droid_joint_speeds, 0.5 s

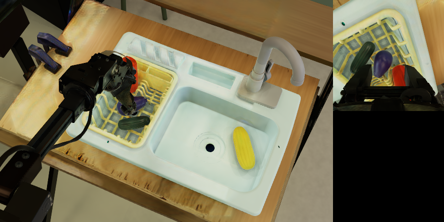R joints 5 6 9 3 58 28, 365 35 110, 23 5 -97, 41 90 14, 50. Camera 44 -220 830, 41 20 -89, 43 -90 0

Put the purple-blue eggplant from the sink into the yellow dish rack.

[0.01, -0.08, -0.04, -0.01, 0.13, 0.01, 0.00]
